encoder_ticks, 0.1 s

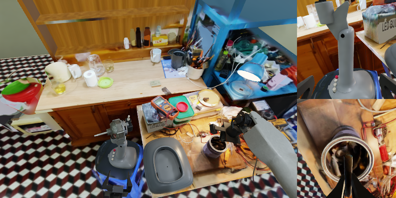R joints -3 -40 15 97 44 -24 85, 483 -336 190, 3 11 -99, 99 -15 1, 9. L joints -39 4 -5 -96 -13 -25 -12, 331 203 125, 99 -1 -11, -3 -97 -22, 89. Torso joints -269. Base. Camera 160 58 929, 63 0 -78, 0 -100 0
2012,1598,2219,3147,2549,1772,3014,9,1601,2099,1990,954,1898,1760,1908,89,-269,0,0,2048

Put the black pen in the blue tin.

2003,1598,2260,3127,2526,1760,2986,0,1601,2099,1990,954,1898,1760,1908,89,-269,0,0,2048
